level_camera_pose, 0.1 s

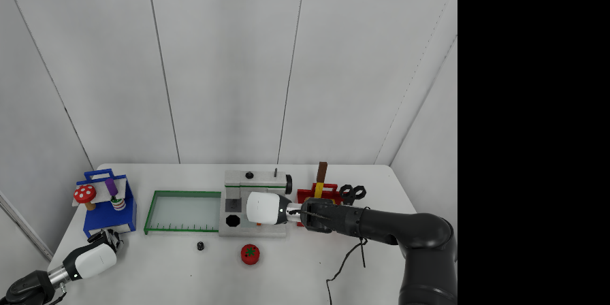R 91 756 526, 1 97 26, -100 0 3, 31, tips -60 126 174, -54 180 166, -41 122 106, -59 127 97, -85 124 93. L -378 771 467, -19 31 93, 98 1 19, 37, tips -5 124 186, -6 181 181, 5 124 115, 24 130 113, 45 130 116. Camera 828, -1 67 74, 100 1 0
R523689381501597526400500503031t500500500i500500500m500500500r500500500l500500500 L406693367481531593598501519037t500500500i500500500m500500500r500500500l500500500

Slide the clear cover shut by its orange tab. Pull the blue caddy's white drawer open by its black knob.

R523689381501597526400500503036t500501500i500499500 L405695366482533593598501519045
